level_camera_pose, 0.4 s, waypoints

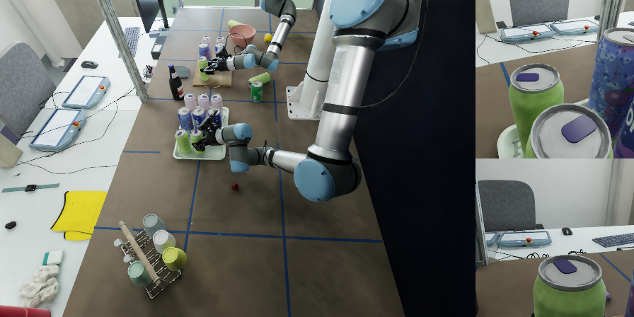R -215 906 1301, -92 31 25, 26 -1 97, 58. L -201 916 738, -71 60 36, 45 0 89, 58. Camera 1009, 0 82 57, 100 1 0
R446727575408531525526499597058 L450729434429560536545500589058

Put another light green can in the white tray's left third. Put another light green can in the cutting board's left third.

R446727575408530525526499597018 L450730435429560536545500589018
